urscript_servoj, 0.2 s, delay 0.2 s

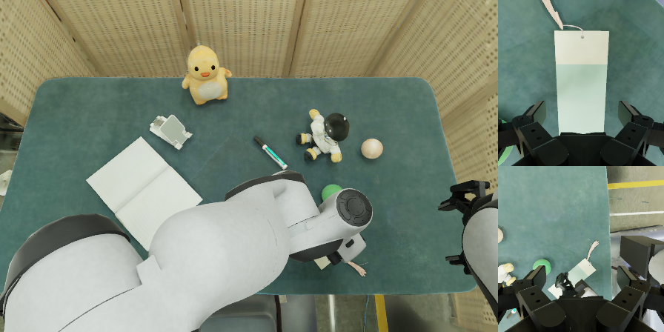R joints -6 -34 -11 -144 -7 109 33, 345 -371 343, -2 0 -100, -100 1 2, 85. L joints -31 31 -19 -120 18 148 31, 369 -192 42, 0 0 -100, -66 75 0, 85. Camera 233 -6 881, 36 1 -93, 9 -100 2
servoj([-0.1081, -0.5976, -0.1930, -2.5200, -0.1228, 1.9075, 0.5707]) # right
rq_move(0) # right
servoj([-0.5335, 0.5342, -0.3274, -2.1026, 0.3180, 2.5865, 0.5435]) # left
rq_move(0) # left

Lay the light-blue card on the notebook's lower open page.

servoj([-0.5540, 0.5948, -0.2990, -2.0858, 0.3473, 2.6300, 0.5243]) # left
